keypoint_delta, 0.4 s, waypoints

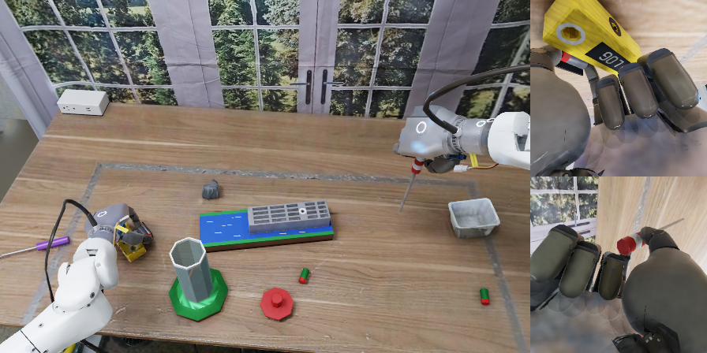R 302 593 544, 38 81 45, 67 9 -74, 12, tips -52 -152 228, -54 -177 230, -27 -144 133, -6 -146 124, 10 -148 125. L -299 858 545, 20 97 17, -66 0 75, 31, tips -63 144 223, -63 186 224, -29 150 123, -9 152 120, 9 156 115. Camera 878, 0 76 65, 100 0 0

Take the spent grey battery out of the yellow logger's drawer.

R500500500508501491492498509t500501500i500501500r500500500 L500490500520499477480499522
